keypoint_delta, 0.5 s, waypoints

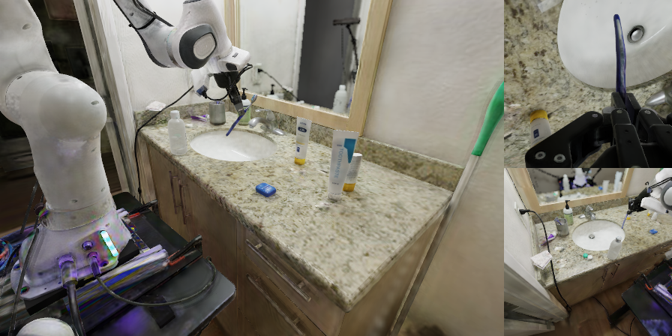R -37 212 847, 28 88 38, -25 -31 92, 9. Camera 386, 0 45 89, 100 -1 0

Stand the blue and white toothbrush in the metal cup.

R423471674518469553506478529
